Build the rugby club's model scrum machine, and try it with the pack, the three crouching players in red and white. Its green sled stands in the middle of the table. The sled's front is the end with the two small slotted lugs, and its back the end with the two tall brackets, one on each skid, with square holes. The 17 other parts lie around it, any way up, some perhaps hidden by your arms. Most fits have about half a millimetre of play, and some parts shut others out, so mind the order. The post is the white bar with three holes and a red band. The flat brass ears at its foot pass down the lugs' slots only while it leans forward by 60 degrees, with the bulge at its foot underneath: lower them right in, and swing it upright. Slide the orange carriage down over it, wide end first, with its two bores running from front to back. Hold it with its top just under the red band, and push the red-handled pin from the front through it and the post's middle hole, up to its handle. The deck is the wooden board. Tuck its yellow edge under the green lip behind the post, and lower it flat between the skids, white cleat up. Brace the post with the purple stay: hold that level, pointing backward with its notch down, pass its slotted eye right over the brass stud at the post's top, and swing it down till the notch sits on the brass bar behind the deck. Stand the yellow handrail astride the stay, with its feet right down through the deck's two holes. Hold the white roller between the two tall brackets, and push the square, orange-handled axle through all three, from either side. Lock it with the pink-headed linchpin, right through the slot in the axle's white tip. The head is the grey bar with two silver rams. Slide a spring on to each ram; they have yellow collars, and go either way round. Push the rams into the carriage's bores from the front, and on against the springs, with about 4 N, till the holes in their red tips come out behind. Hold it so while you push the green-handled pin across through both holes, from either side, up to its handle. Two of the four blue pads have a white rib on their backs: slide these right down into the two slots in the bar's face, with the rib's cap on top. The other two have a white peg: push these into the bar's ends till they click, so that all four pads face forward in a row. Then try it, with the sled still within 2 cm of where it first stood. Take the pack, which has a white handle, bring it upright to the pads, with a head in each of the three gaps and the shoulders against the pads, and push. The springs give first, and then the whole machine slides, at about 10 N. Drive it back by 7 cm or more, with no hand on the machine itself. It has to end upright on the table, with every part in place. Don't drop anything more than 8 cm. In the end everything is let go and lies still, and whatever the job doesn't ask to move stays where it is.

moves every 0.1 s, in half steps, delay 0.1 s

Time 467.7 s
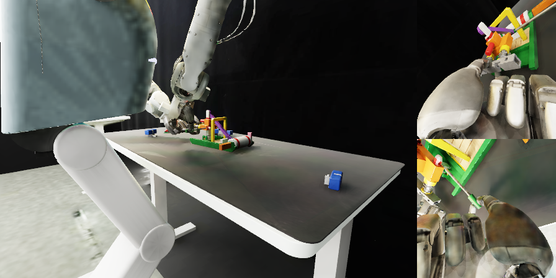C511 R479534456537585538571501429011e506416399 L486532495590498457503600501021e384451513

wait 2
R504500503
R505500505
R505500505500498500493
R505500505
R505500503
R502500502502498502493
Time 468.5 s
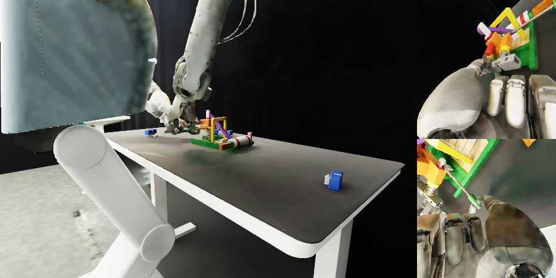C511 R480534457537585539571502430011e506416399 L486532495590498457503600501021e384451513

hold
hold
hold
hold
R502500500502500502493
R504502503503500505493
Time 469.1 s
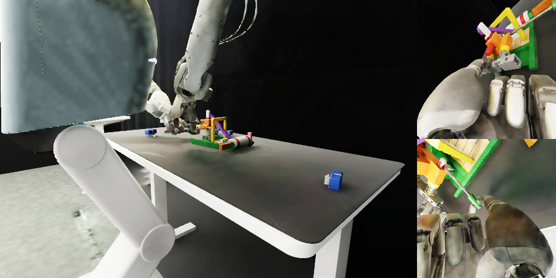C511 R481534458535585540572503430011e507416398 L486532495590498457503600501021e384451513

hold
hold
hold
hold
R502500502
R504500503
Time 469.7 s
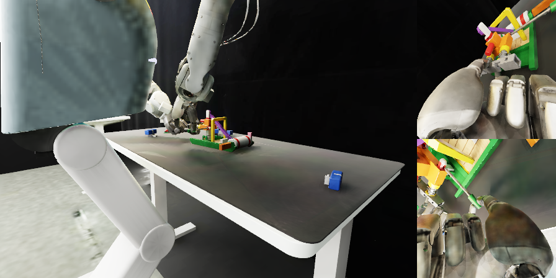C511 R481534458534585541571505430010e507417398 L486532495590498457503600501021e384451513

R505500503
R507500506
R505500505
R505500505
R505500505498498502493
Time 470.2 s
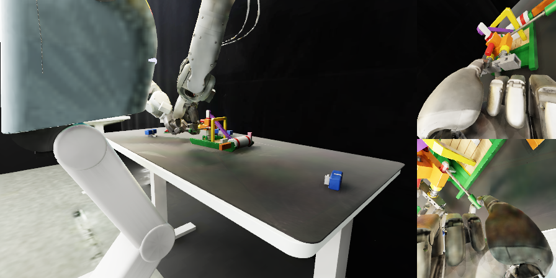C511 R482534459534585541572505430010e507417398 L486532495590498457503600501021e384451513

R505502507
R505502507500498500493
R503500505502498498493
R504498503503500496493
R505498505503504496493
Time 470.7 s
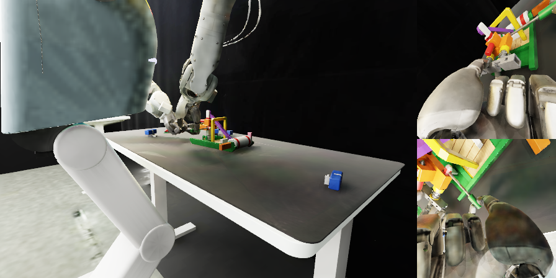C511 R484534460534584541572505431010e507417398 L486532495590498457503600501021e384451513

R505500507500502500493
R500500500
R500500500
R504500503
hold
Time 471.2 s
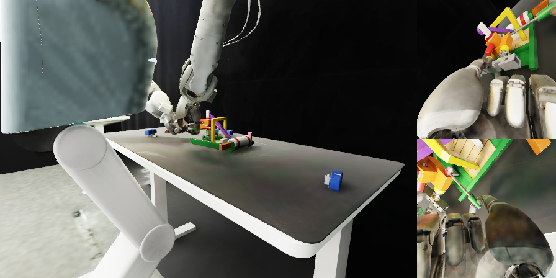C511 R484534461534584541572505431010e507417398 L486532495590498457503600501021e384451513

hold
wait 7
R498502500502500498493
hold
hold
hold
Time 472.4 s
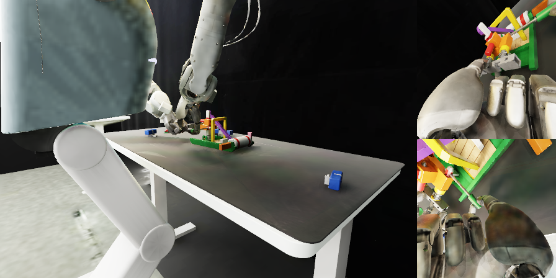C511 R484534461535584542572505431010e507418398 L486532495590498457503600501021e384451513

hold
hold
R500500502
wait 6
R502500502
R504500503
R502500502500502500493
R504500503
R505500505
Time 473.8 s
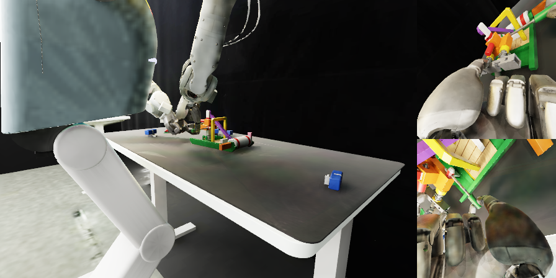C511 R485534462535584542571505430010e507418398 L486532495590498457503600501021e384451513

R505500505
R505500505
R504502503
R504502503
R505500505
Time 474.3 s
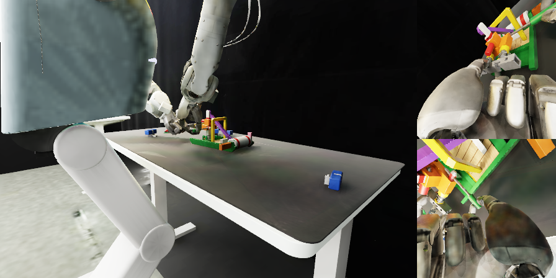C511 R486534463535584542571505430010e507418399 L486532495590498457503600501021e384451513

R505500505
R504500503
R504500503
R505500505
R505500505
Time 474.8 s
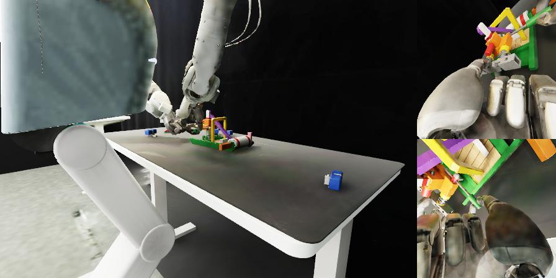C511 R487534464535584542571505430010e507418399 L486532495590498457503600501021e384451513

R505500503
R505502505
R505502505
R505500503
R500500500
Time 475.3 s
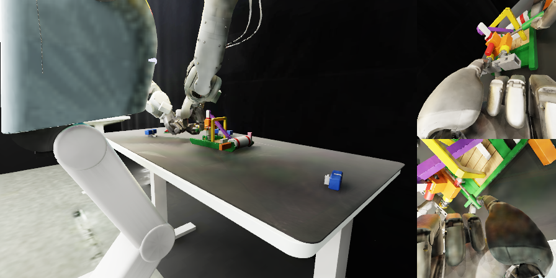C511 R488534465536583542571505430010e507418399 L486532495590498457503600501021e384451513

R500500500
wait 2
R504498501497498504493
R508494502494496507493
R506496501497498505493
hold
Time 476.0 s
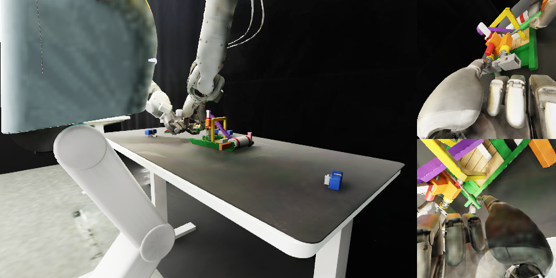C511 R489533466532586541572506431010e507418398 L486532495590498457503600501021e384451513

hold
hold
R504500503
R505500505
R507500506
R505500505
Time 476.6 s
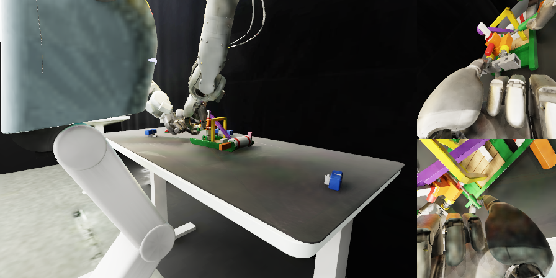C511 R490533466532586541572506431010e507418398 L486532495590498457503600501021e384451513

R505500505e489494512
R505502505e489494514
R505500505
R505500505
R500500500
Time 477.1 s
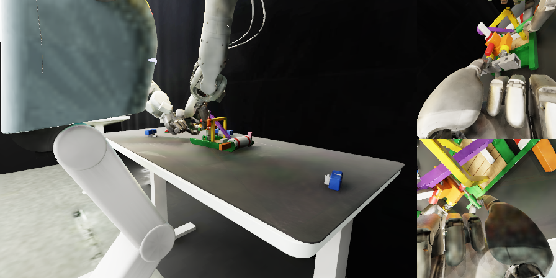C511 R491534468531586541572506431010e506418400 L486532495591498458503600501021e384451513

R500500500
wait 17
R502500500
R504500503
R504500503
R504500503
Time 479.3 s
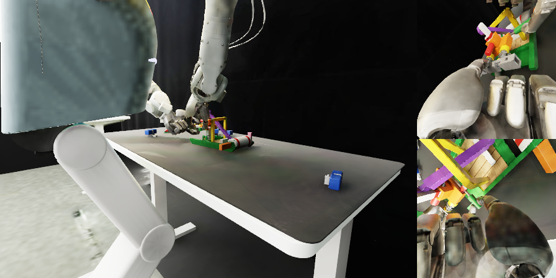C511 R492534468532586541572506431010e506418400 L486532495590498457503600501021e384451513

R504500503
R505500503500498500493
R507500506
R505500505
R505500505
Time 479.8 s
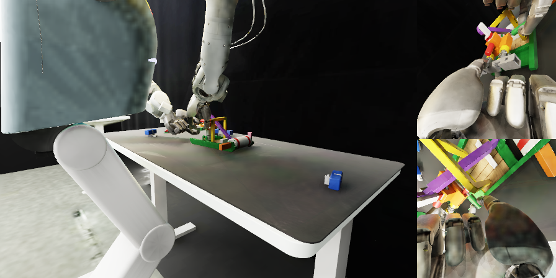C511 R493534469531586541573506431010e506418400 L486532495590498457503600501021e384451513

R505502505
hold
R500500500
hold
R500498500
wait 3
R500500500500500500517 L500500500500500500514
R500500500500500500517 L500500500500500500514
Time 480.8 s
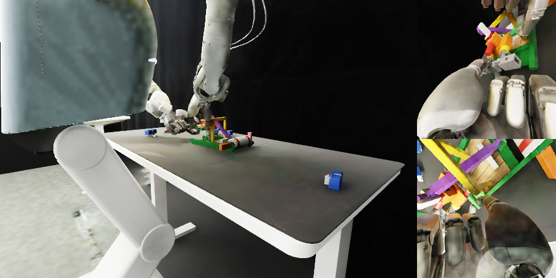C511 R493534470531586541573506432011e506418401 L486532495590498457503600501021e384451513

R500500500500500500512 L500500500500500500513
hold
hold
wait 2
R500498498 L496502501
R498494498 L493502503
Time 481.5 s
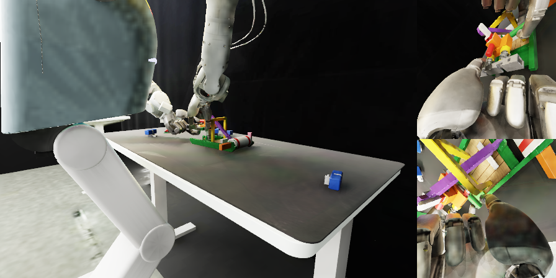C511 R493533470531586541573506432022e506418400 L486532495590498457503600501030e384451513

R498494498 L493500505
R499494496 L493500505
R499492496 L493500505
R498494498 L493500503
R498494498 L493500503
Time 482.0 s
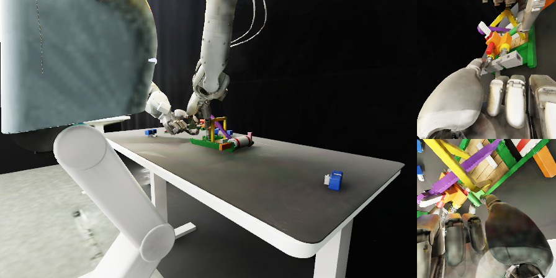C511 R493532469531586541573506432022e506417400 L485532495590498457503600501030e383451513

R496494497 L493500503
R498492498 L493500503
R498492498 L493500505
R498494498 L493500505
R498494498 L493500503
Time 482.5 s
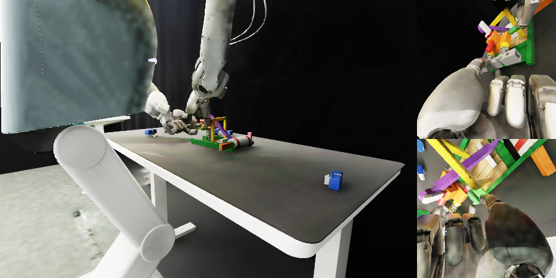C511 R492530468531586541573506432022e506415399 L483532496590498457503600501030e381451514

R498492498 L493498503
R496492497 L493498505
R496492497 L493500505
R498492498 L491500502
R500496498 L496500501
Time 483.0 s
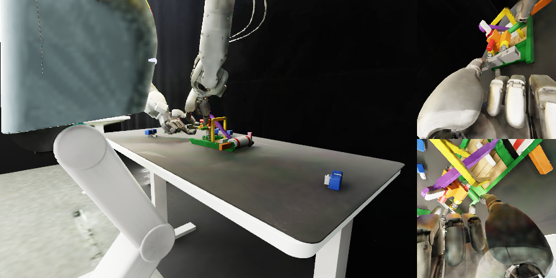C511 R491528467531586541573506432022e506413398 L481532497590498457503600501030e380450514

hold
hold
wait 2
L491494506500500500514
L481488510500500500514
L477486514500500500507
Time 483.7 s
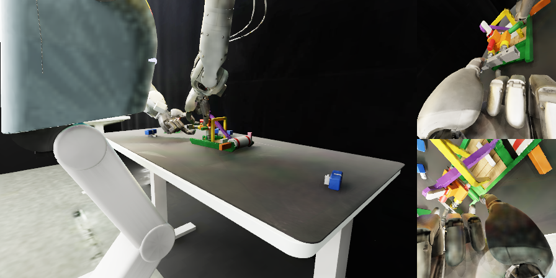C511 R491528467531586541573506432022e506413398 L480531498590498457503600501039e378449514

L479488512
L493468513504504499500
L505448515511510498500
L509462514519516498500
L511480508523522497500
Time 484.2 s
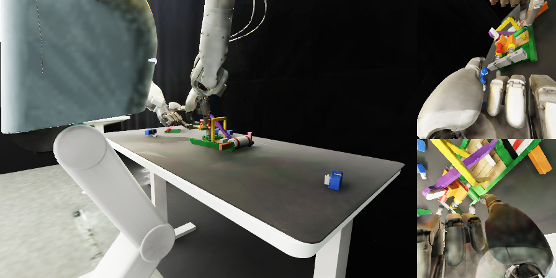C511 R491528467531586541573506432022e506413398 L478522501587501450504600509042e374444514

L513488505525526497500
L515488505525526497500
L516490503525526497500
L516492503525524497500
L518492504525524497500
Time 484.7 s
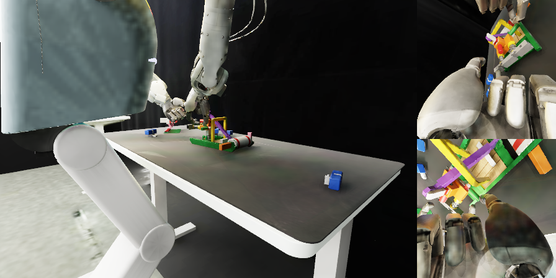C511 R491528467531586541573506432022e506413398 L481520502573513433512595530042e378441515

L517494506525526497500
L517494506525526497500
L518494504525526497500
L518496504525526497500
L517496506525524497500
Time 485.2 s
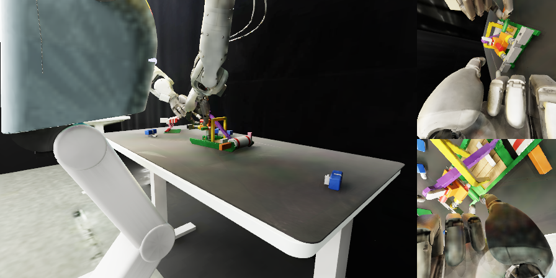C511 R491528467531586541573506432022e506413398 L485519504557527422523586546042e384438515

L517496506525524497500
L518496504525526497500
L518498504525526497500
L518498504525524497500
L518498504525526497500
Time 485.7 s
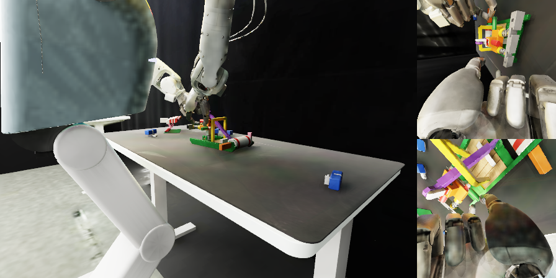C511 R491528467531586541573506432022e506413398 L489519506537547420538571560042e393435514

L517498506525526497500
L518498504525524497500
L520498504525524497500
L518498504525526497500
L518498504527526497500
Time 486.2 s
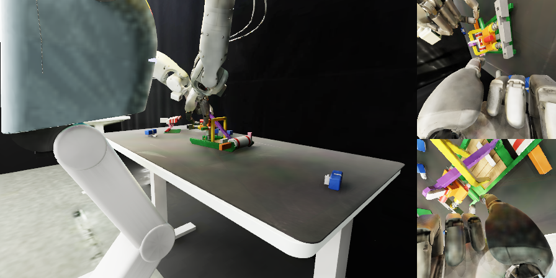C511 R491528467531586541573506432022e506413398 L494518507520565427555554563042e401432512

L518498504527524497500
L520498504525524497500
L519500506525526497500
L518500504525526497500
L518500504527524497500
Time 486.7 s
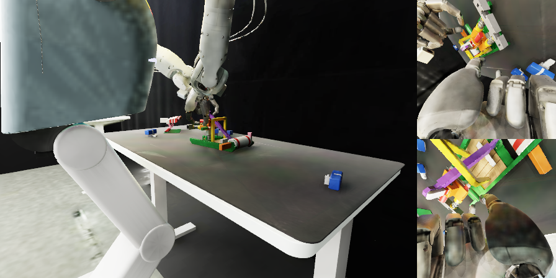C511 R491528467531586541573506432022e506413398 L498519509506581442571538560042e408430509

L517498506527524497500
L518498504525524497500
L518500504525524497500
L518500504527524497500
L518500504527524496500
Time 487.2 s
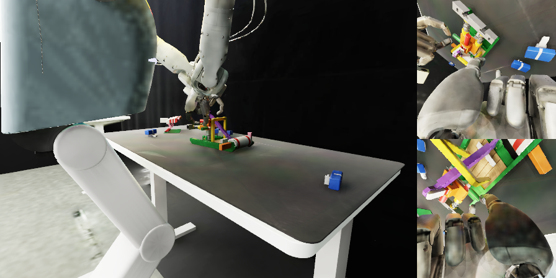C511 R491528467531586541573506432022e506413398 L503519511497593464584522550042e415427506

L518500504527526496500
L517502506527524497500
L518502504527524497500
L518502504525524497500
L518502504527524497500
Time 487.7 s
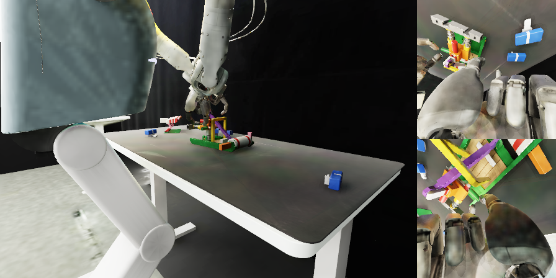C511 R491528467531586541573506432022e506413398 L507519513495599490594508533042e421425501

L518502504527524497500
L518502504527524497500
L518502504527524497500
L518502504527522497500
L515504505527522497500
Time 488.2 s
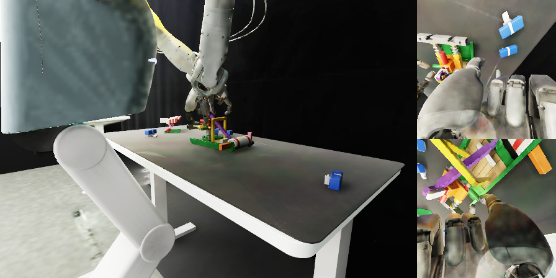C511 R491528467531586541573506432022e506413398 L512520515498598517599500512042e427423497

L516506503527524497500
L516506503527524497500
L516506503529522498500
L516506503529522498500
L516508501527522497500e510510492
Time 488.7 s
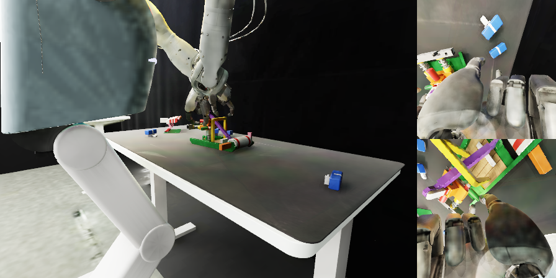C511 R491528467531586541573506432022e506413398 L516521517506590543600498490042e432423492

L514512503527522497500e507514495
L509516504527522497500
L510514500529522498500
L508516500518514500500
L508518500508508500500e498526508
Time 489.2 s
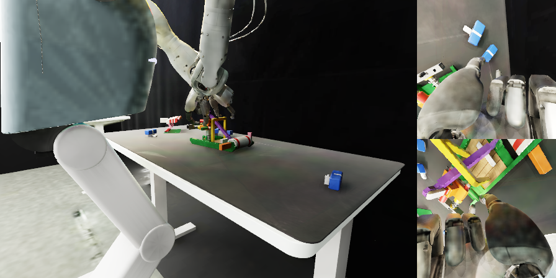C511 R491528467531586541573506432022e506413398 L519524518517578561596501472042e434426489

L506518501506506499500e493528513
L503518505504504501500
L504514503504504501500
L504514499504504499500
L504510499
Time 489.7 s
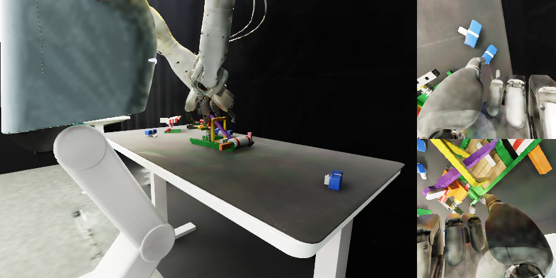C511 R491528467531586541573506432022e506413398 L521528518521574564595502468042e434431490

L500508498e491516512
L500508500e489518514
L497512505
L500510500
L500508500
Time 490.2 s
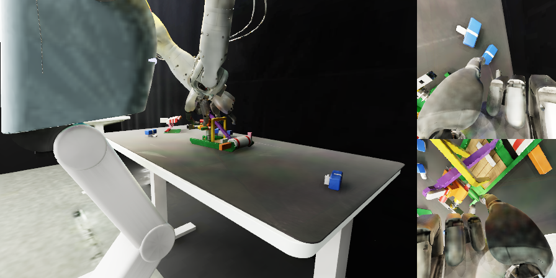C511 R491528467531586541573506432022e506413398 L521530518521574564595501467042e434434491

L502508500
L500510498e492518509
L500510498e492518511
L497510504
L500508500
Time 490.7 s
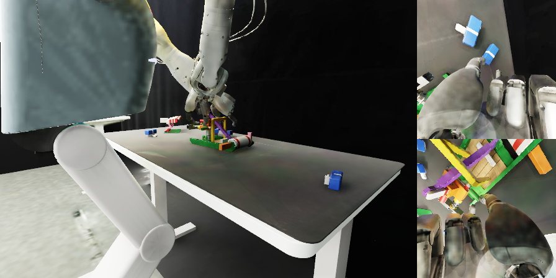C511 R491528467531586541573506432022e506413398 L521533518521574564594501467042e433437492

L500508500
L500510498
L500508498
L500504498
Le492508507
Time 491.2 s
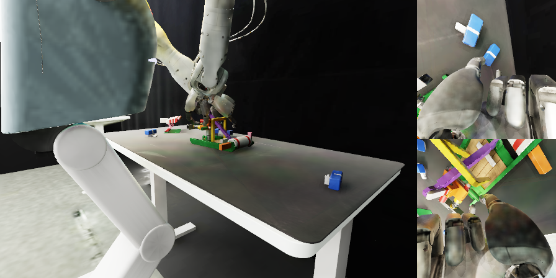C511 R491528467531586541573506432022e506413398 L521534519521574564595501468042e433439492

Le492508507
L497502504
hold
hold
hold
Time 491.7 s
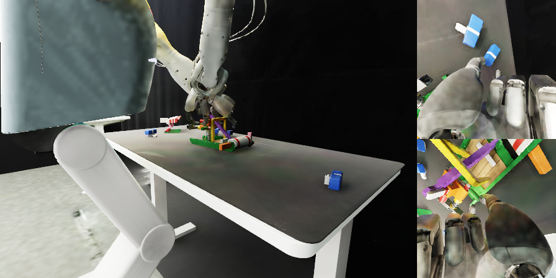C511 R491528467531586541573506432022e506413398 L522534518521574564594501467042e432440492

hold
hold
hold
hold
L502508502
L501516504
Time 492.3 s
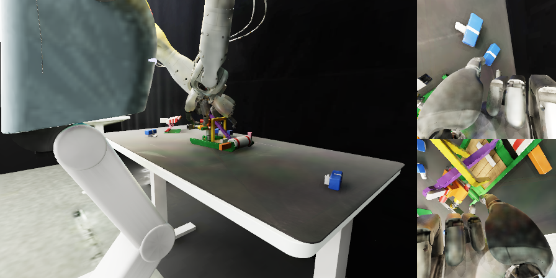C511 R491528467531586541573506432022e506413398 L522535519521574564595501468042e432441492

L502518502
L501514504
L502514502502500502500
L502512502
L500510500e493516503
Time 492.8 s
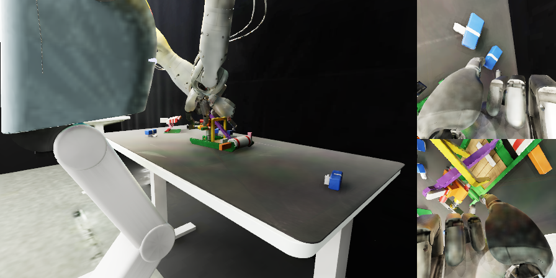C511 R491528467531586541573506432022e506413398 L522539520520574564595503468042e433445491

L500508500e493516505
L499510504
L502508502
L502508500
L502508500
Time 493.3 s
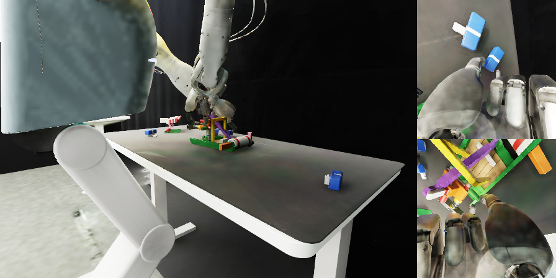C511 R491528467531586541573506432022e506413398 L522541521520574565595503468042e432448491

L502508500
L502508500
L500508500
L500508498
L502508500
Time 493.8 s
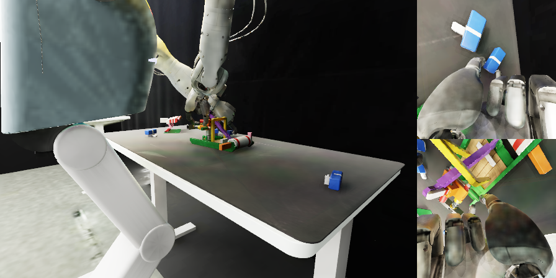C511 R492528467531586541573506432022e506413398 L522543522520574565595503468042e433451489

L502508500
L502508500
L502506498
hold
hold
